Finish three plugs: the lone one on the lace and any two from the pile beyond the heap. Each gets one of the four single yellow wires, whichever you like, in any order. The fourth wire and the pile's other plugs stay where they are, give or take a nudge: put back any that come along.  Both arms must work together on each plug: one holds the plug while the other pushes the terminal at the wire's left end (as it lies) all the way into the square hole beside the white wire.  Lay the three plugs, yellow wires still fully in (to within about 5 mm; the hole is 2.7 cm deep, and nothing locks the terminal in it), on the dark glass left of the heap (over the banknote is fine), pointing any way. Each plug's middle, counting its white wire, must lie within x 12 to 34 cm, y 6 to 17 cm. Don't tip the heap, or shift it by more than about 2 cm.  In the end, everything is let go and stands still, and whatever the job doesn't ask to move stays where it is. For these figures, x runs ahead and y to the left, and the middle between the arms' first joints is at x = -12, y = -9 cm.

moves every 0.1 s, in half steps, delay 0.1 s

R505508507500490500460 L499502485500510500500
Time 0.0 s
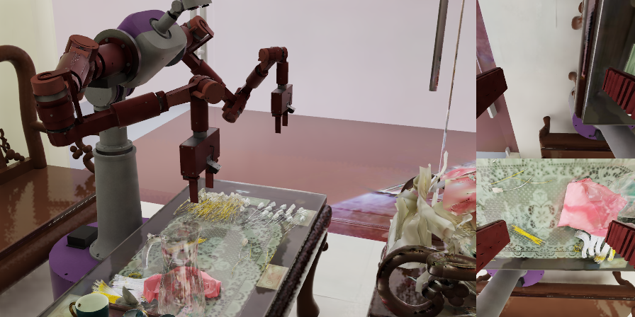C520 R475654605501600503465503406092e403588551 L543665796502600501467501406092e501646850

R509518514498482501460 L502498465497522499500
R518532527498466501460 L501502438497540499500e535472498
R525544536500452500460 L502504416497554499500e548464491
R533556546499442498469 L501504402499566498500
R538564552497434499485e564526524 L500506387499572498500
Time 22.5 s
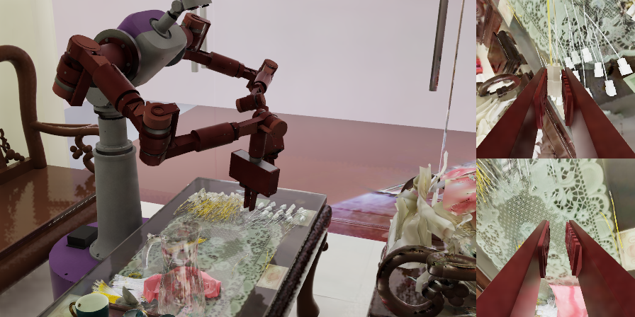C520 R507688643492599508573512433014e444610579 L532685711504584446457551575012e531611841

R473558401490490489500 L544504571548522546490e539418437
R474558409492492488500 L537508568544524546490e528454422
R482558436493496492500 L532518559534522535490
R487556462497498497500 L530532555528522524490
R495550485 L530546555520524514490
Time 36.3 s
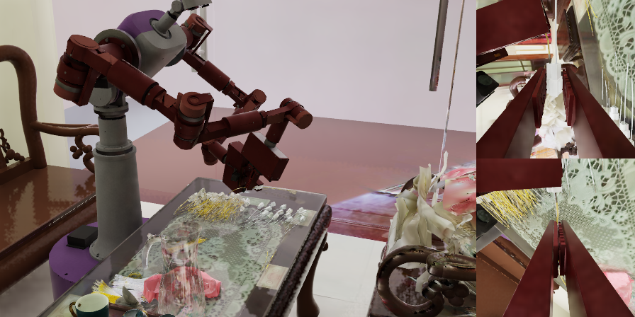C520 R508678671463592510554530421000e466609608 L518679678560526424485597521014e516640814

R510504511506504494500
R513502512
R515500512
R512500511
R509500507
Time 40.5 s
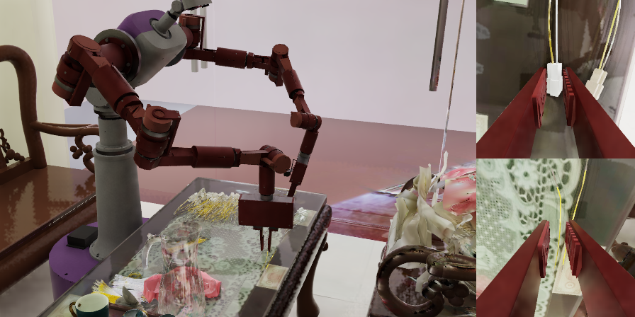C520 R521709627500600500599500484014e445612580 L549714740477597506527500596014e540593808

L504506505494532483490
L501504504493528481490
L503502503491522482490
L503504503492518484490
L503502501495510491514
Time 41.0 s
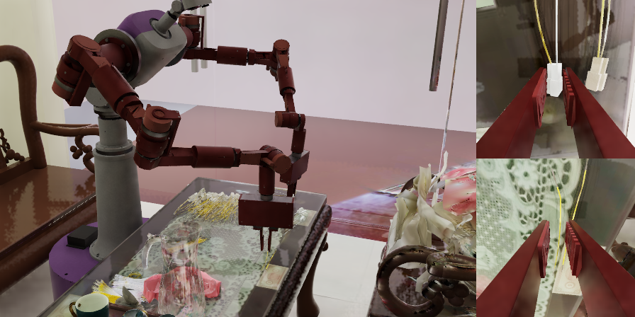C520 R521709627500600500599500484014e445612580 L550715740494600503549500587014e541590812

L503500501499504498508e499508509
hold
hold
hold
hold
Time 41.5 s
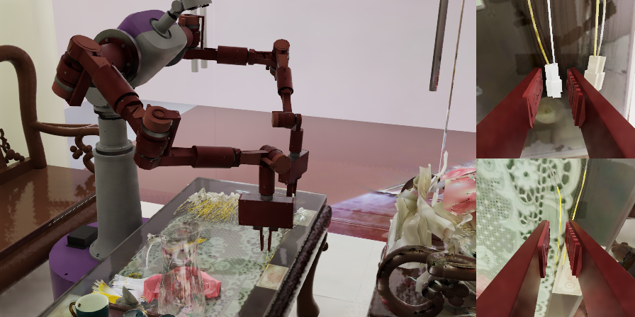C520 R521709627500600500599500484014e445612580 L550716741495600504551499586022e541589813

hold
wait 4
L498482501
L500464500
L500448494500492500500
L500440487500486500500
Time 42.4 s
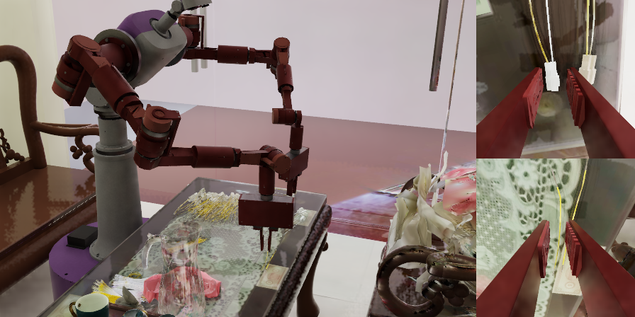C520 R521709627500600500599500484014e445612580 L550710741495600504549499587022e541587814

L501458472499466498504
L498480458499446498500e497506480
L497494450501438497500e496520470
L496502448501434497500
L493504445499434498500
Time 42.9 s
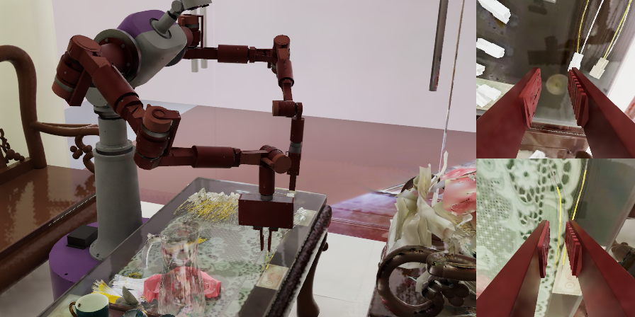C520 R521709627500600500599500484014e445612580 L550704731497600502502498600025e541586809

L493502445499434498500
L495502444501434497500
L495502444501434497500e488522455
L495502444501432497500e485526459
L493504445499432498500
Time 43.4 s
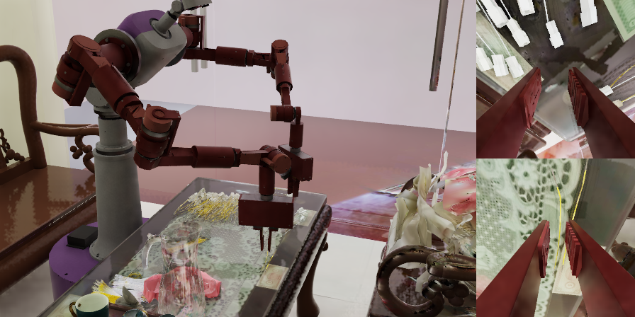C520 R521709627500600500599500484014e445612580 L549704717499600501441498580025e538589797

L493508451499442498500
L496512459501452497500
L497522473500472500500
L496528489500488500500e490528489
L497518499
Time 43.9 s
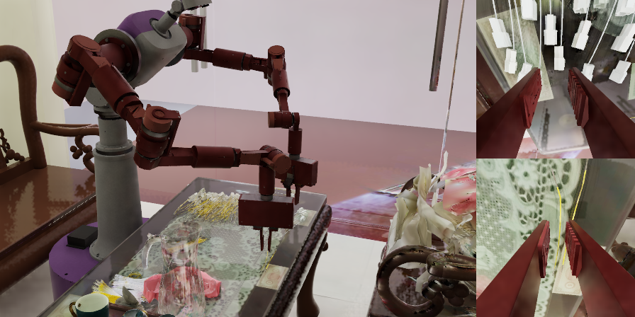C520 R521709627500600500599500484014e445612580 L549708708500600501416500554025e535593788

L498506501
hold
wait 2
R500512506 L495512491500500500495
R502526512500498500500 L488522483500502500495
R503530514 L487522488
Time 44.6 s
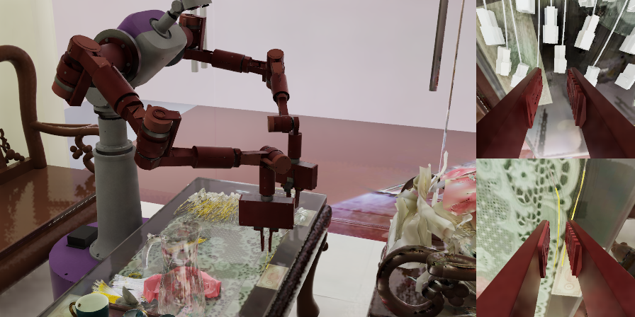C520 R521711628500600500599500484014e445613581 L548711706500600501416500554021e534596787

R502530512500496500500 L491520493
R501524508 L497520497
R499520504 L497520499
R499510503 L497512499
hold
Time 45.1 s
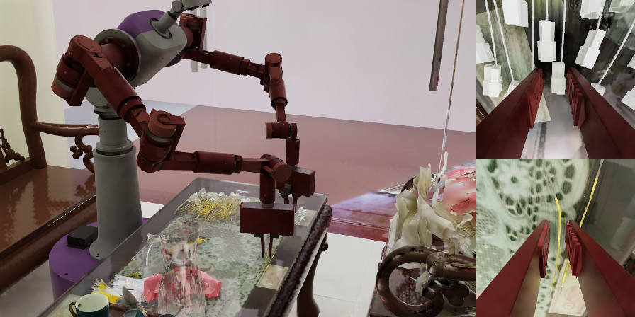C520 R522716629500600500599500486014e446616584 L547715705500600500416500554021e532599785

hold
hold
hold
R500502500500500500493 L500504500500500500479
R500502500500500500493 L500506500500500500479
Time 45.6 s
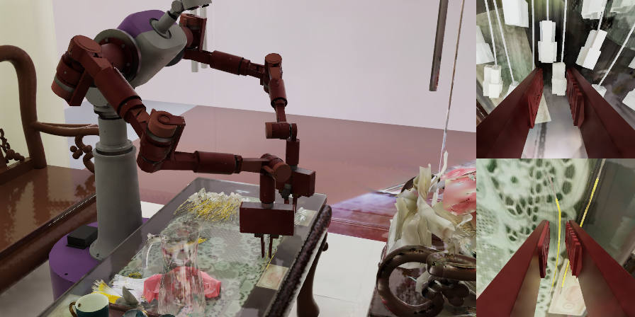C520 R521716630500600500599500486009e446616584 L547715704500600500416500554012e532599785

L500504500500500500490
L500502500500500500490
L500502500500500500490
hold
R500500500502500499505
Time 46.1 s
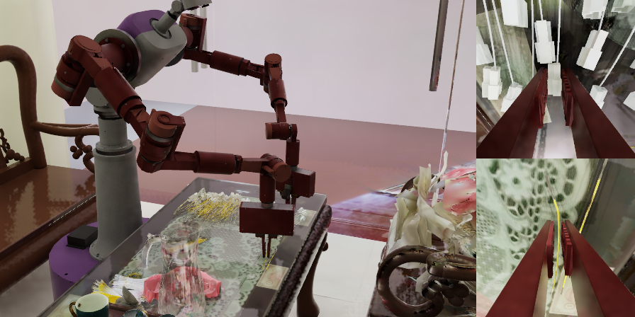C520 R521716630500600500599500486006e446616584 L547715704500600501416500554012e532599785

R502500499502500499490 L500484500
L500466500
R496486499 L495446498496502495490
R496464501 L493430492490502491490
R494440508499508503500 L480434480479506478490
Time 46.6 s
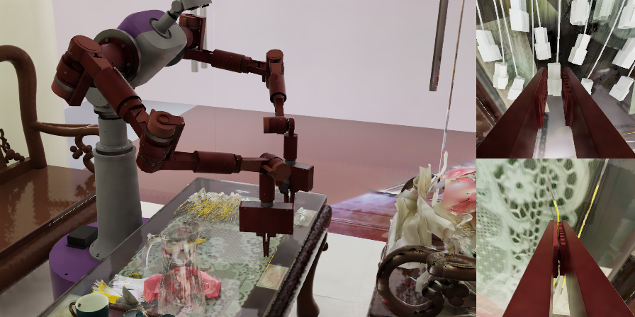C520 R521714630500600501599500487000e447615584 L545706704503600498416504554012e535594789

R490426514498516507500 L469442466468510465490e525468557
R479418535496532514500 L456452460459516457490e516496556
R466416554494546519500 L452458455455518452490
R459416570493554522500 L445462454455520450490
R456420573492560524500 L443460452454518448490
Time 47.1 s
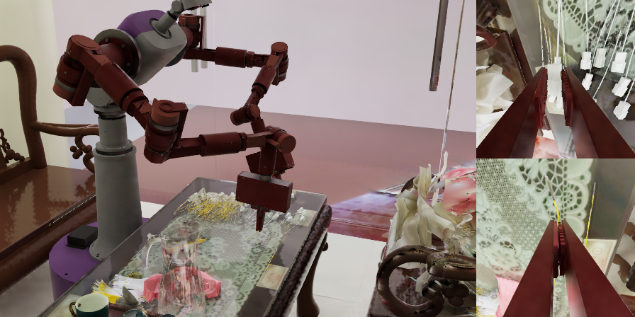C520 R513693640486599499587512453000e452609586 L535692692539583459435556552012e537595799

R455420576492560526500 L442462455455516450490
R453420576494560525500 L440464456455516450490e462614512
R456428573494558525500 L444468461461516455490e456604503
R458434568494554524500 L447472464463514460490
R471470555497536516500 L463478473472510470490
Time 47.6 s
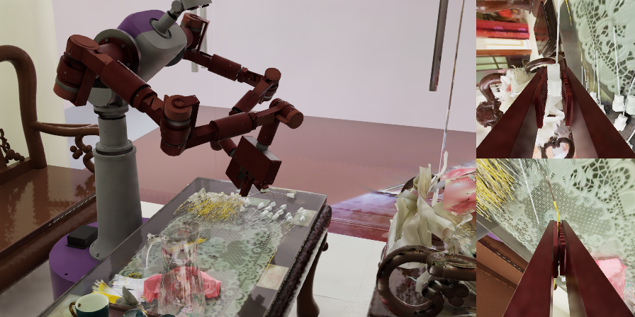C520 R502673659464593507543523413000e459609596 L521681680558537428474593527012e530617802

R483504542499520509500 L472484480482506479490
R496522529499510504500 L486494490490502491490
R506526523 L495500498
R516514520
R520502520
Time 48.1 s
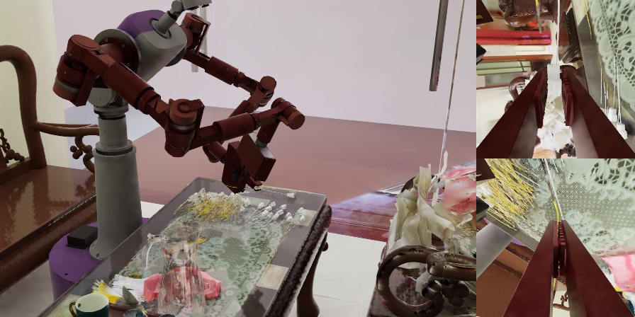C520 R501676667460591510534525409000e461611601 L517679678559526423484597520012e527623800

R513500512
R504500505
hold
hold
R504500501
R506502500
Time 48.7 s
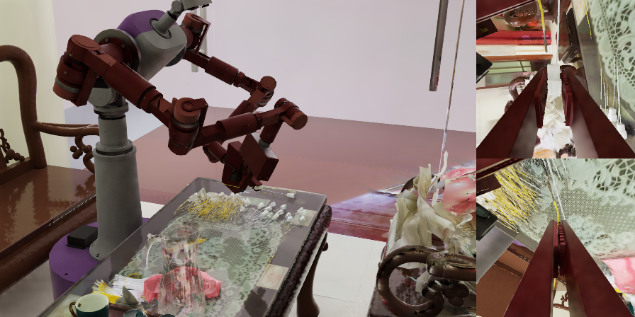C520 R503676668460591510534525409000e463611604 L517679678559526423484597520012e527623800

R505502502
R505502502
R504502501
hold
hold
